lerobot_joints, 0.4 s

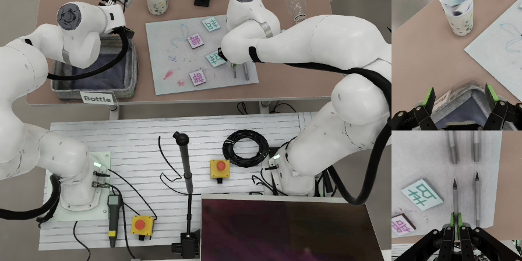R joints 48 -13 -16 -147 -2 131 36, 349 -191 44, -7 -1 -100, 0 -100 1, 8. L joints -21 -22 -1 -158 0 169 15, 469 220 129, 51 -19 -84, -54 -83 -13, 88. Camera -265 -25 1155, 30 -1 -95, -4 -100 0
{"right_j1.pos": 48.2, "right_j2.pos": -12.9, "right_j3.pos": -16.4, "right_j4.pos": -147.1, "right_j5.pos": -1.9, "right_j6.pos": 130.8, "right_j7.pos": 35.8, "right_grip.pos": 9, "left_j1.pos": -21.4, "left_j2.pos": -21.5, "left_j3.pos": -1.3, "left_j4.pos": -157.6, "left_j5.pos": -0.3, "left_j6.pos": 169.3, "left_j7.pos": 15.3, "left_grip.pos": 100}

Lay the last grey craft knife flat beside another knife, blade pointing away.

{"right_j1.pos": 48.2, "right_j2.pos": -12.2, "right_j3.pos": -17.5, "right_j4.pos": -148.3, "right_j5.pos": -2.2, "right_j6.pos": 132.4, "right_j7.pos": 30.2, "right_grip.pos": 0, "left_j1.pos": -21.4, "left_j2.pos": -21.5, "left_j3.pos": -1.3, "left_j4.pos": -157.6, "left_j5.pos": -0.3, "left_j6.pos": 169.3, "left_j7.pos": 15.3, "left_grip.pos": 100}
